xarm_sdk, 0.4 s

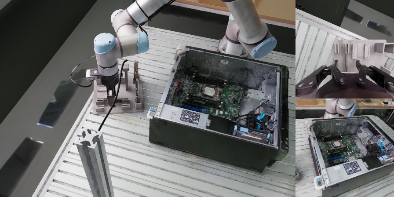R 506 -453 33, 0 1 -100, -92 -38 -1, 68. Camera 1239 -78 998, -62 -19 -76, -30 95 1
arm.set_servo_cartesian([505.8, -452.9, 33.2, -179.6, 0.4, -67.4])
arm.set_gripper_position(644)

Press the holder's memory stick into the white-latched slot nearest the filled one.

arm.set_servo_cartesian([505.6, -452.2, 32.3, -179.6, 0.4, -67.5])
arm.set_gripper_position(168)
